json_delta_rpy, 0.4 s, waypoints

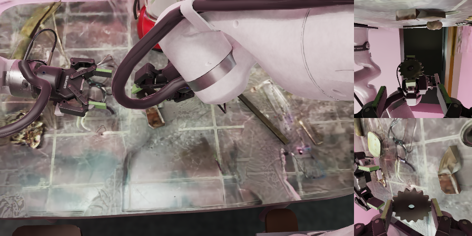R 393 28 139, 8 63 -77, -8 -77 -63, 66. L 407 119 140, -12 -99 -10, 99 -12 -1, 85. Camera -7 -4 854, 42 -5 -90, -4 -100 4

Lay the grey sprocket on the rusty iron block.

{"right": {"position": {"x": -3.7, "y": -4.3, "z": -37.4}, "rotation": {"roll": -17.2, "pitch": 1.9, "yaw": 2.7}, "grip": 0.29}, "left": {"position": {"x": -2.1, "y": 9.3, "z": 5.8}, "rotation": {"roll": -4.0, "pitch": -40.8, "yaw": -3.7}}}
